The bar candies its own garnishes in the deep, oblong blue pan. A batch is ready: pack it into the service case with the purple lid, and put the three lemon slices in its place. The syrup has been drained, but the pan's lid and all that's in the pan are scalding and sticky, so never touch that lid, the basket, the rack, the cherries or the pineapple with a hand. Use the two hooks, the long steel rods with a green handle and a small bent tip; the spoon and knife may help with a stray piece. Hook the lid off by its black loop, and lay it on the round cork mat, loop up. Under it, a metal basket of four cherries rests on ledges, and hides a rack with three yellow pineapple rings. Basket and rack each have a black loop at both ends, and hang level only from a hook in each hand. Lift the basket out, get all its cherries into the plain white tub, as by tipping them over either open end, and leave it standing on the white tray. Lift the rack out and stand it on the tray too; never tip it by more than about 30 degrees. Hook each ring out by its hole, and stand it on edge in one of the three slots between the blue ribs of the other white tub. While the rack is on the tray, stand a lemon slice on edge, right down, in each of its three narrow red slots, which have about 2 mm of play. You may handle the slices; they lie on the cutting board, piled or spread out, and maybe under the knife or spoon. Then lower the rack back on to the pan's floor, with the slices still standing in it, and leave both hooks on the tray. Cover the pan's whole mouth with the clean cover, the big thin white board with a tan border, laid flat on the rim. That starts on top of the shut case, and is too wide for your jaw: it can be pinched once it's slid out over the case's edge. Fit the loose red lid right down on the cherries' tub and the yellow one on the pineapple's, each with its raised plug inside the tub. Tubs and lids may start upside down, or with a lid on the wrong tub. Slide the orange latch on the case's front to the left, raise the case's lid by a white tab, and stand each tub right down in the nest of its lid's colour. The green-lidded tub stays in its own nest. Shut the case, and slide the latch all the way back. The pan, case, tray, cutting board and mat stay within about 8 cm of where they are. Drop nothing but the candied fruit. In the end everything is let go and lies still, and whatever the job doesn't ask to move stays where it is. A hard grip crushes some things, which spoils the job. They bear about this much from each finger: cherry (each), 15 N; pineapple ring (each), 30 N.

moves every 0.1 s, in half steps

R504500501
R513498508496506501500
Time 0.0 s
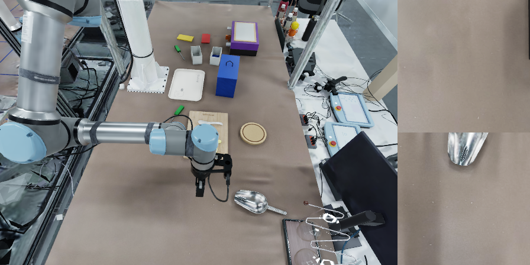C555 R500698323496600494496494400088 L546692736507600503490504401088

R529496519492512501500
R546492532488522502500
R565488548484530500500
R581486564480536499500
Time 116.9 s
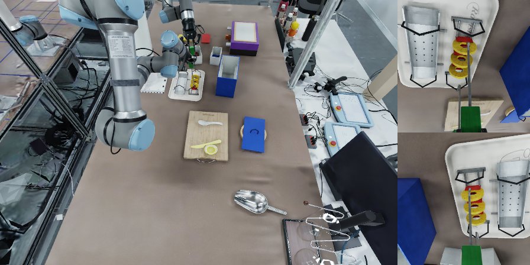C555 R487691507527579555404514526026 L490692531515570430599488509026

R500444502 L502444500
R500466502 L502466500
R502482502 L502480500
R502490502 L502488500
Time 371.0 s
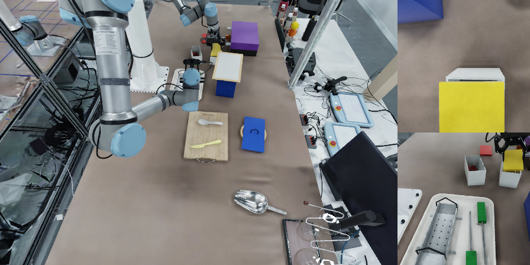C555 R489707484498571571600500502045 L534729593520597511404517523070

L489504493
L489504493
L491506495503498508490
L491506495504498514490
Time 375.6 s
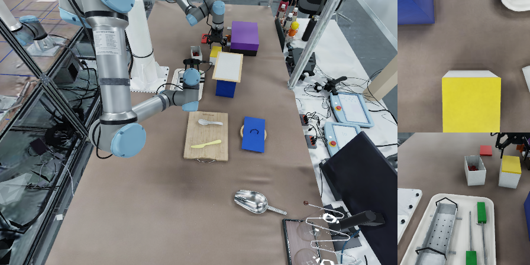C555 R489707484498571571600500502045 L532727593502600509402500521084

L489406542
L490434532
L494462519
L495482511
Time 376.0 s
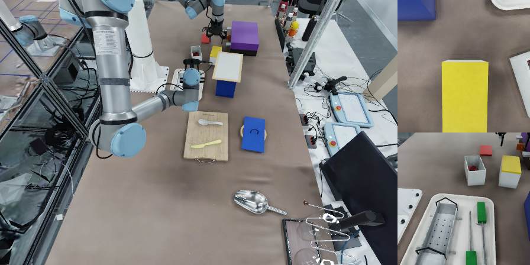C555 R489707484498571571600500502045 L531718597502600509402500520084

L497492506
L499496504
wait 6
L499506508
L498524532498498500500
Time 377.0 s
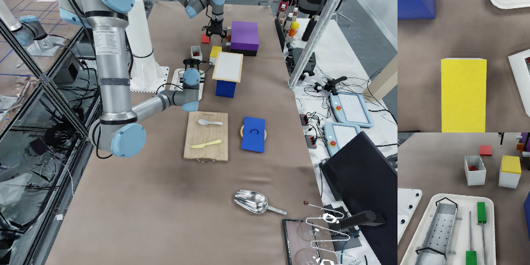C555 R489707484498571571600500502045 L531717599502600509402500520084

L497548571496494501500
L491574618494492501500
L483596667494490501500
L470606709492488501500
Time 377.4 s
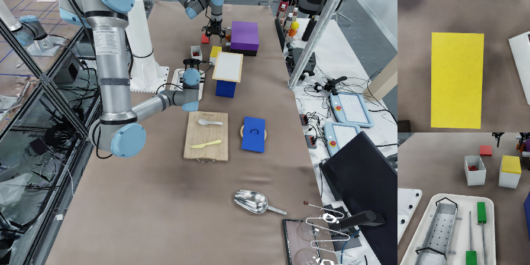C555 R489707484498571571600500502045 L530723608502600507402500518084

L456606739492486501500
L460580693494490501500
L449570702494488503500
L441558701494490503500
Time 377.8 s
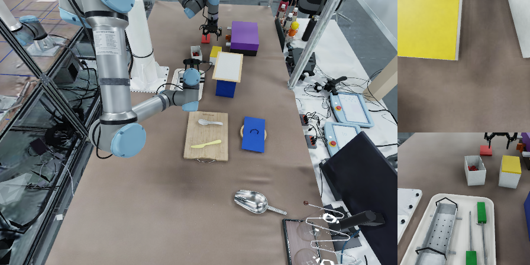C555 R489707484498571571600500502045 L525735636501600504401500513084

L433548704494490503500
L431538690494490501500
L442526650496492501500
L458516602496494501500
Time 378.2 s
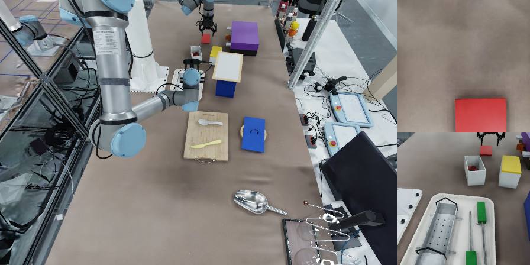C555 R489707484498571571600500502045 L517740658500600501400500509084

L476508562
L488506532
L494504517
L497504508
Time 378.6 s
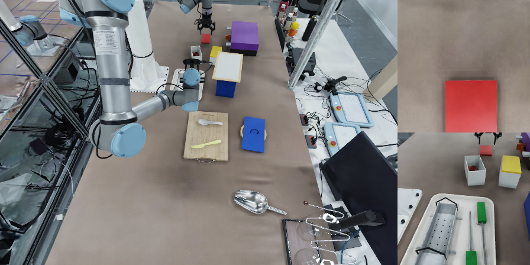C555 R489707484498571571600500502045 L515741663500600500400500508084

L499502504
L499502504
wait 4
L500508502
L500516502
L500520500
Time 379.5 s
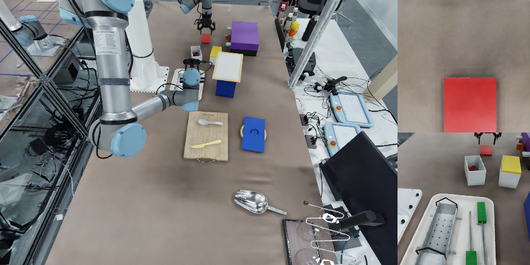C555 R489707484498571571600500502045 L515741664500600500400500508084

L500522498
L499522496
L499520496
L500518498
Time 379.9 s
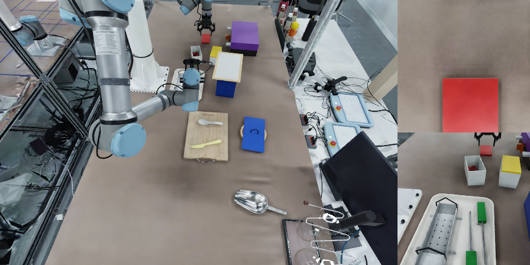C555 R489707484498571571600500502045 L515744664500600501400500508084

L502516498
L502516498
L501514496
L499514496
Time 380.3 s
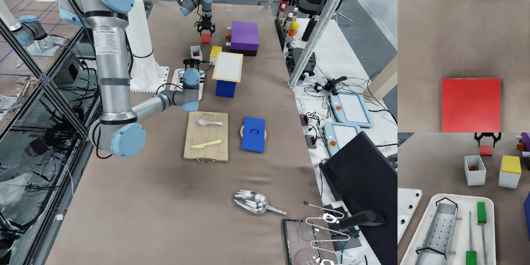C555 R489707484498571571600500502045 L515746664500600501400500508084

L499512496
L499512496
L500510498
L500510498
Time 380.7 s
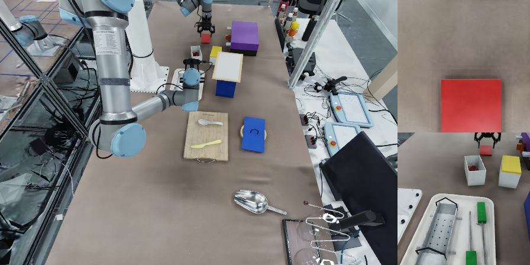C555 R489707484498571571600500502045 L515747664500600501400500508084

L500510498
L499510496
L499510496
L499510496
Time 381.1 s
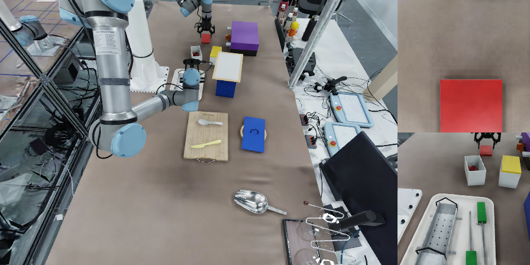C555 R489707484498571571600500502045 L515748664500600501400500508084

L501510496
L501508496
L502508498
L500506498
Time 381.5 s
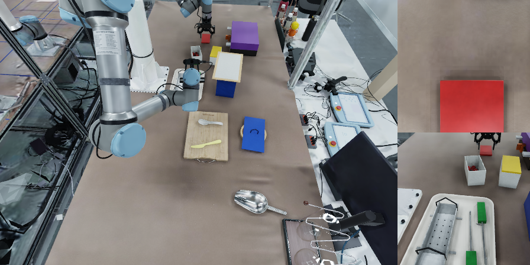C555 R489707484498571571600500502045 L515749664500600501400500508084

L500506498
L499504496
L499502496
L499502496
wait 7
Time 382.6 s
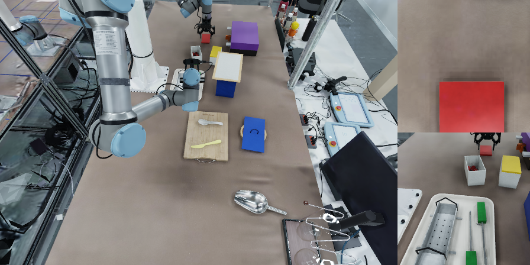C555 R489707484498571571600500502045 L515750664500600500400500508084

hold
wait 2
L500500502500500500460
L500500502500500500460
L500500502500500500460
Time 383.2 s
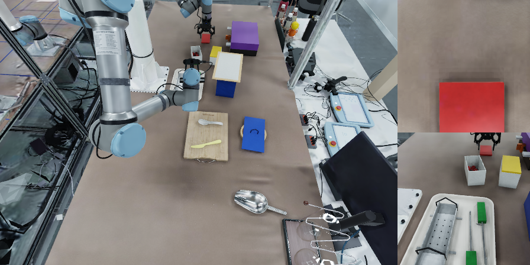C555 R489707484498571571600500502045 L515750664500600500400500508078

hold
L500500500500500500460
L500500500500500500460
L500500500500500500460
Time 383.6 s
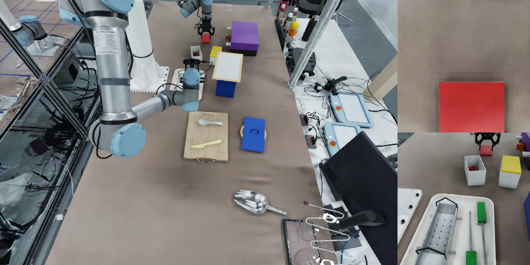C555 R489707484498571571600500502045 L515750664500600500400500508070

L500500500500500500460
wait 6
L500464498
L499430496
L496400480502498500490
L490382465504496498490
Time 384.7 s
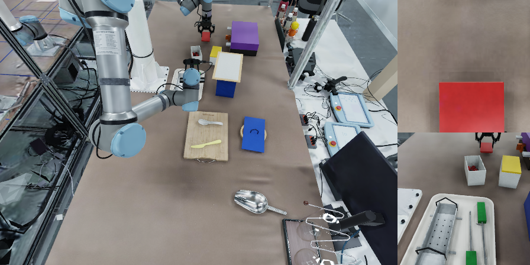C555 R489707484498571571600500502045 L515743663500600501400500508070

L483372444506494497490
L479368428507494495490
L476366418507492495490
L473364413507492495490
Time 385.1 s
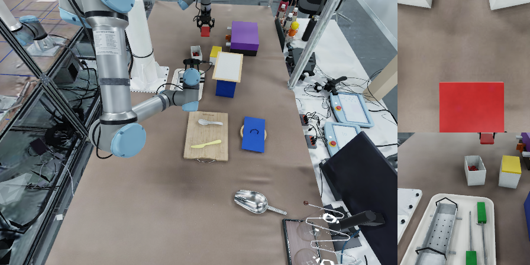C555 R489707484498571571600500502045 L513728655501600503400501505070

L477398432506494497490
L484428452504496498490
L490458471
L494478485
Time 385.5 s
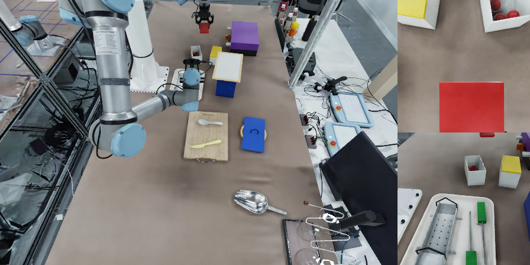C555 R489707484498571571600500502045 L511718649502600506400502503070

L497488492
L499494494
L499496496
hold
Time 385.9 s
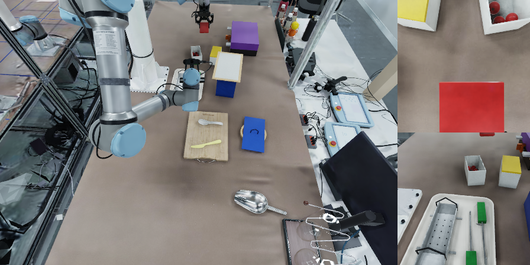C555 R489707484498571571600500502045 L510717648503600506400502503070

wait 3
L499508478502498500490
L496524422507492495490
L480542343513486490490
L454552266518480482490
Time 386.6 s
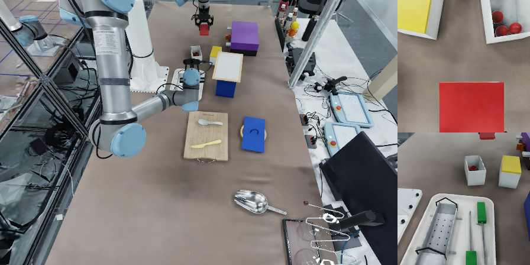C555 R489707484498571571600500502045 L510719643503600507400503501070

L456542294514484484490
L428534263512482480490
L412520267507482479490
L414510295506486481490
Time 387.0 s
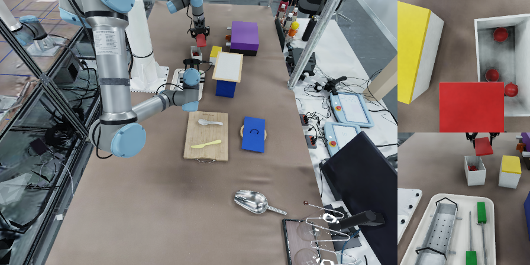C555 R489707484498571571600500502045 L504724615510598514401511494070

L431502351504490485490
L454500407501494492490
L474498451
L487500477
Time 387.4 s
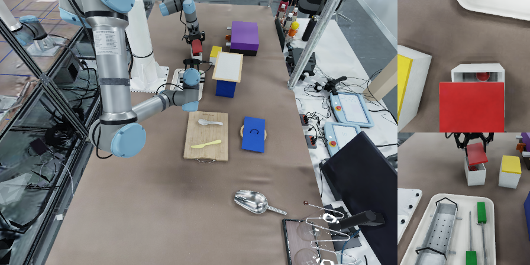C555 R489707484498571571600500502045 L496725597515598516402517490070

L495500491
L498500496
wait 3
L500508498
L502516498502500500490
L501522496
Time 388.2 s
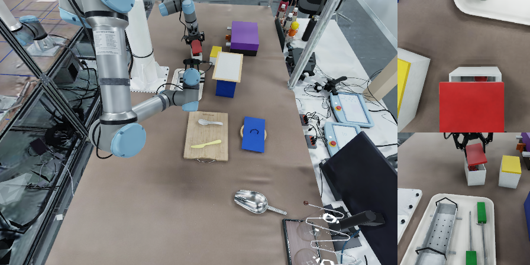C555 R489707484498571571600500502045 L495725596515598516402517490070

L502522498
L502524500
L500522500
L500522500
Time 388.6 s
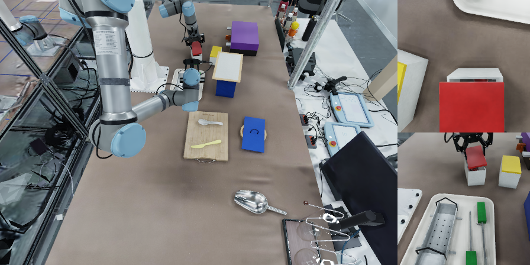C555 R489707484498571571600500502045 L495727596515597517402517490070

L500518498
L498514496
L497510494
L495506493
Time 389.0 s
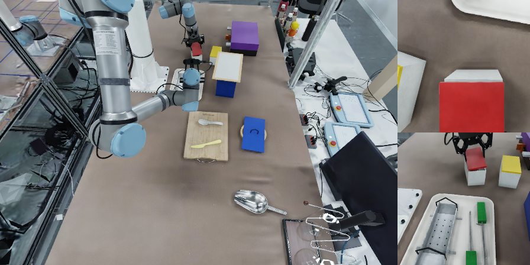C555 R489707484498571571600500502045 L495729595515597517402517490070

L495504493
L495504493
L495506495501498508490
L498508498500498516490
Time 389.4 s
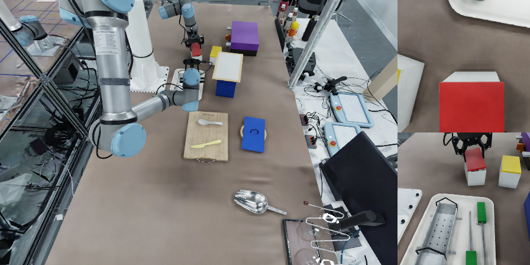C555 R489707484498571571600500502045 L495729594515597517402517490070

L498510500499496520490
L502510502499496522490
L502510502497496523490
L502510502497496523490
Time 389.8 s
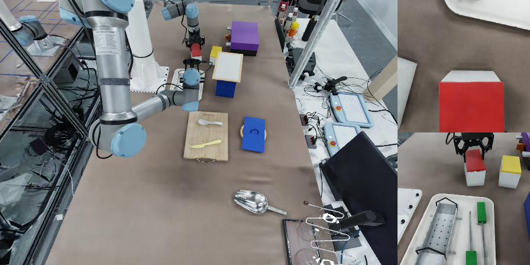C555 R489707484498571571600500502045 L494730594506598516401508488070

L502508502497498521490
L502508502496498515490
L502508502495500509490
L504510501495500505490
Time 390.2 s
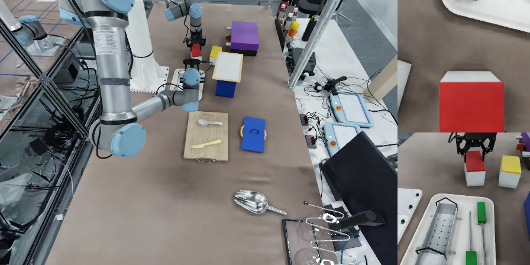C555 R489707484498571571600500502045 L494731594498599514401500487070

L504510503
L504510503494500501490
L503510506494500499490
L503510506494500499490
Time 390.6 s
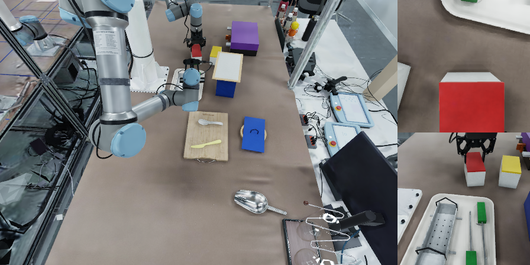C555 R489707484498571571600500502045 L494732594498599511401500487070

L503510506494500499490
L503508506
L503508506
L501506504
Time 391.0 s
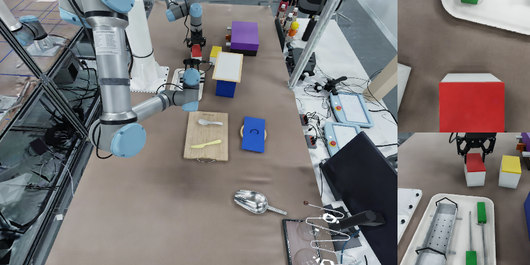C555 R489707484498571571600500502045 L494732594499600509401500487070

L501506504
L501504504
L501504504
L501504504
L501504504
L501504504
L501504504
L501504504
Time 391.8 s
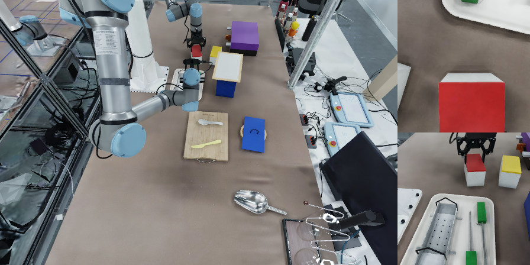C555 R489707484498571571600500502045 L494733594499600509401500487070

hold
hold
hold
hold
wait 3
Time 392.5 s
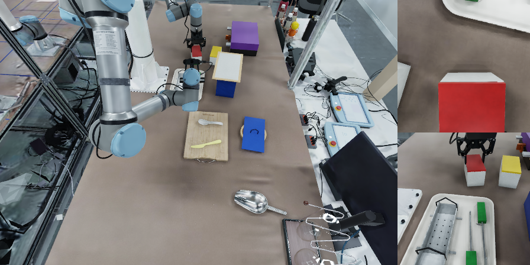C555 R489707484498571571600500502045 L494733594499600509401500487070

L500498500500500500514
L500498500500500500514
L500498500500500500514
L500498500500500500514
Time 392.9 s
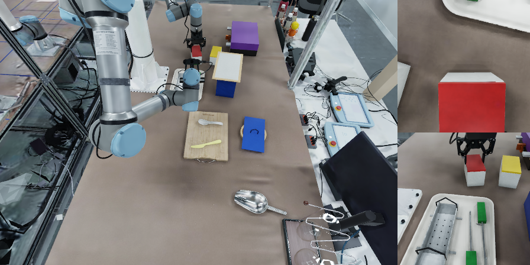C555 R489707484498571571600500502045 L494733595498600509401500487070

L502498500500500500514
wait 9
L500468500500498498500
L502436502
L514406516497490494500
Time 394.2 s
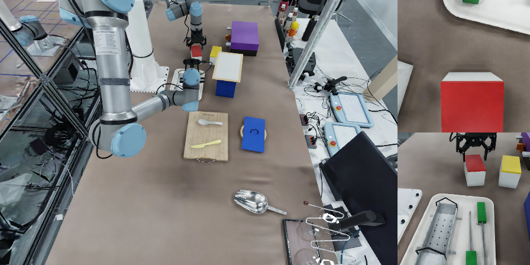C555 R489707484498571571600500502045 L495730594499600509401500487084

L528388531497482492500
L542378547495472489500
L554372560494464485500
L544402549494470487500
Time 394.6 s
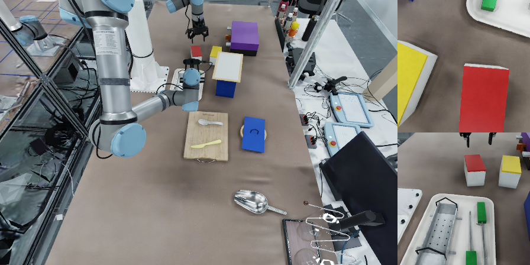C555 R489707484498571571600500502045 L499716599502600507403504477084

L533432536497478490500
L519462522497488494500
L509480511500494498500
L503492506
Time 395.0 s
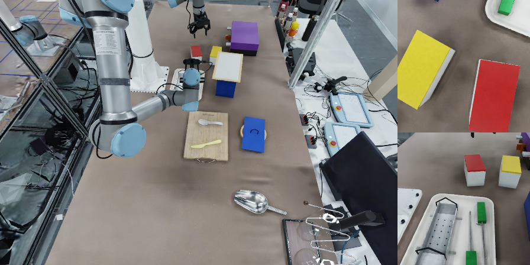C555 R489707484498571571600500502045 L502709602505600506405507471084

L501496504
hold
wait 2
L506504503498496498500
L523512509497488494500
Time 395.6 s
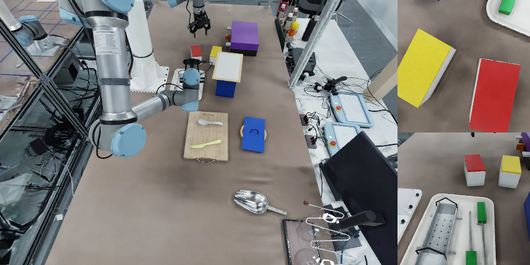C555 R489707484498571571600500502045 L503709602505600506405507470084

L547526518495476489500
L577544535492462483500
L607560553487446477500
L632570574482434472500
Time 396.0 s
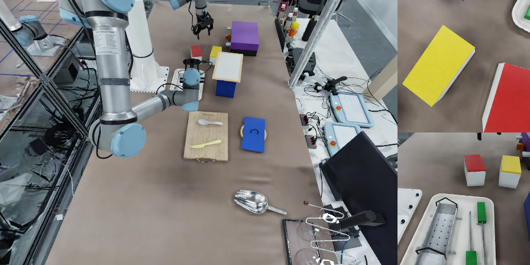C555 R489707484498571571600500502045 L511713606511599504411511456084

L651576596478422467500
L662578621471414463500
L665574642467410462500
L659566661463408462500
